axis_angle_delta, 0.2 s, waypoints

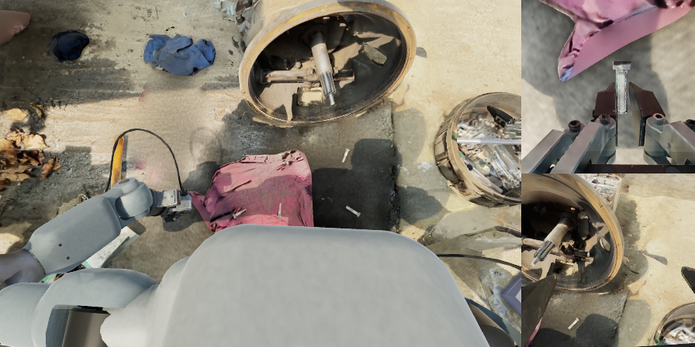R 426 -452 537, 76 32 -57, 39 -92 1, 101. L 222 289 54, 5 -22 -97, -98 -19 0, 12. Camera 95 33 1187, 22 1 -97, 5 -100 0

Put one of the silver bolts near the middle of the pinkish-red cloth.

left position: -0.2 0.0 -0.1; rotation: 0.53 0.51 0.68 0.7; gripper: 0.0
